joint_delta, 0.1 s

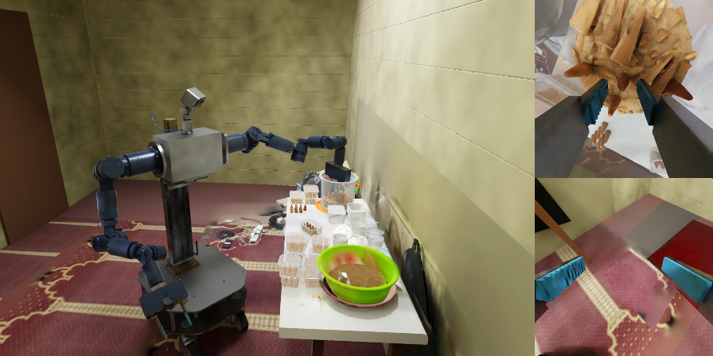R joints 112 -80 61 78 -6 -51 -143, 637 -421 -81, 74 -1 -68, -4 -100 -3, 92. L joints -133 -33 120 -78 -63 105 -88, 474 701 102, -6 1 -100, 99 -14 -6, 34. Torso joints 505. Base. Head 36 38. Camera 1604 -856 872, -70 63 -34, 67 74 0

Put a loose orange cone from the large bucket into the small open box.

R500500500500500500500499 L507500499500500493500495 B500500500 E500500
